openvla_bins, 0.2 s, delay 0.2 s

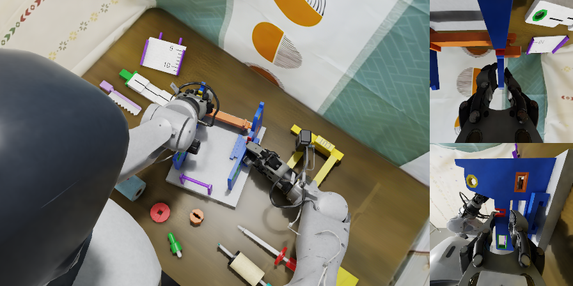R 86 12 1070, -74 -64 22, 1 33 94, 31. L -35 -123 1079, 25 -38 89, -93 -34 12, 11. Camera 1105, 0 -33 -94

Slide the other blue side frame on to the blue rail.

128 129 128 130 125 126 1 128 128 128 128 128 128 0
